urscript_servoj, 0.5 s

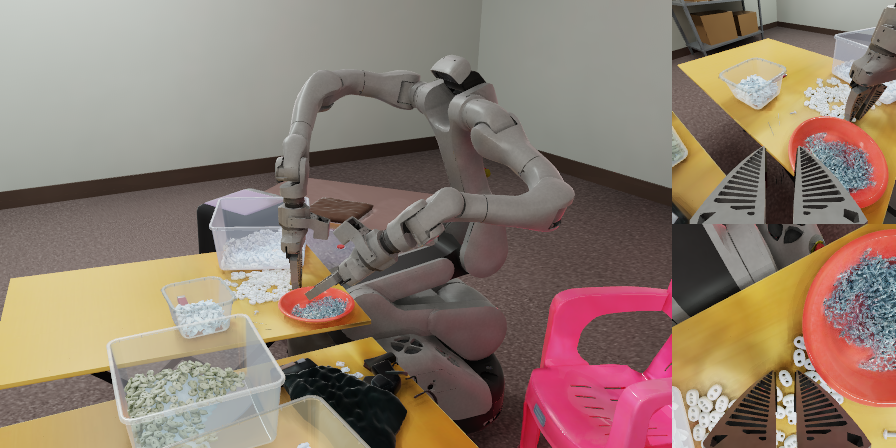R joints 32 -2 -129 -75 24 1 58, 486 48 18, -1 0 -100, 46 89 0, 24. L joints 89 66 -22 -109 -39 38 -51, 517 310 125, 52 -56 -65, -73 -68 0, 39. Camera 974 1683 822, -33 -88 -34, -94 35 0
servoj([0.5539, -0.0317, -2.2455, -1.3035, 0.4237, 0.0243, 1.0134]) # right
rq_move(204) # right
servoj([1.5505, 1.1504, -0.3829, -1.9038, -0.6724, 0.6689, -0.8829]) # left
rq_move(173) # left

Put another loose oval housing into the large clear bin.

servoj([0.5513, -0.0306, -2.2472, -1.3029, 0.4192, 0.0288, 1.0111]) # right
rq_move(241) # right
rq_move(170) # left
